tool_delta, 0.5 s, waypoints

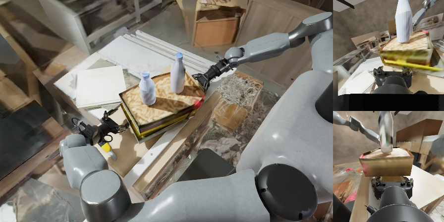R 119 775 642, -79 39 -48, -52 1 86, 89. L -206 758 481, 45 42 79, 79 23 -57, 89. Camera 802, 0 83 55, 100 0 0

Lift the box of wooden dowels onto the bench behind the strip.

R517532509507499496500 L508495494508499497501
